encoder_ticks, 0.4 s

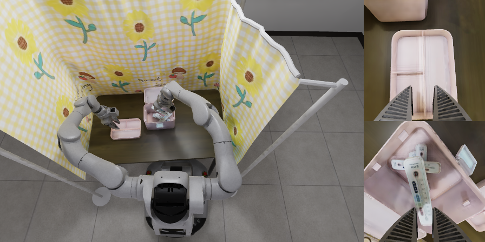R joints 36 8 -131 -53 -57 45 -8, 615 144 160, 25 32 -91, -80 60 -1, 29. L joints -32 66 132 -69 -32 -5 -63, 508 423 85, 3 -26 -97, -100 -9 0, 40. Camera -155 -40 1425, 47 0 -88, 2 -100 1
2460,2137,553,1445,1404,2554,1958,29,1687,2795,3555,1260,1683,1994,1335,40

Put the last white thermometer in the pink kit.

2375,2126,574,1459,1343,2521,1983,23,1687,2795,3555,1260,1683,1994,1335,40
